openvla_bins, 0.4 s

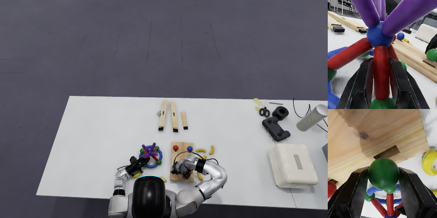R 61 341 1121, -20 36 91, -64 66 -40, 33. L -95 288 1159, 82 -49 31, 55 47 -69, 17. Camera 1184, 0 -54 -84

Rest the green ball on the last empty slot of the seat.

128 132 132 128 128 128 0 128 128 128 128 128 128 0
